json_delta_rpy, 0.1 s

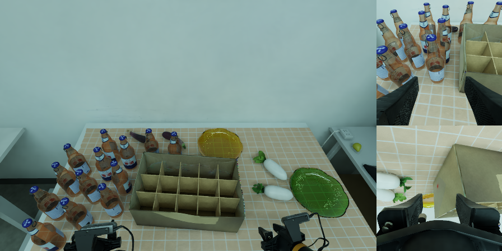R 180 -224 171, 68 24 -70, -23 97 11, 50. L 170 322 242, 86 13 -49, 12 -99 -6, 65. Camera -51 59 905, 70 -1 -71, -1 -100 1

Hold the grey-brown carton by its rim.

{"right": {"position": {"x": 10.7, "y": 12.9, "z": 9.1}, "rotation": {"roll": -1.7, "pitch": 1.7, "yaw": -3.3}}, "left": {"position": {"x": 0.5, "y": 1.2, "z": 14.5}, "rotation": {"roll": -1.0, "pitch": 1.2, "yaw": 1.1}, "grip": 0.64}}
